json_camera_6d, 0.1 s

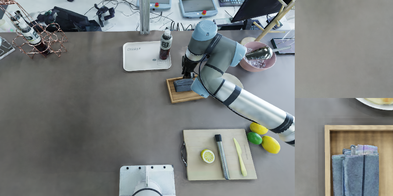R 203 -127 800, 0 36 93, 17 92 -35, 23. L -849 -45 637, -12 37 92, 99 3 11, 88. Camera 810, 0 -36 -93
{"right": {"position": [0.203, -0.127, 0.800], "rotation": [0.986, -0.156, 0.063, 0.168, 0.920, -0.355], "gripper": 0.023}, "left": {"position": [-0.849, -0.045, 0.637], "rotation": [-0.013, -0.928, 0.372, 0.993, 0.032, 0.114], "gripper": 0.088}}

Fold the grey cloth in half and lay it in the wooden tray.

{"right": {"position": [0.164, -0.124, 0.754], "rotation": [0.986, -0.157, 0.065, 0.170, 0.920, -0.353], "gripper": 0.023}, "left": {"position": [-0.849, -0.045, 0.637], "rotation": [-0.013, -0.928, 0.372, 0.993, 0.032, 0.114], "gripper": 0.088}}
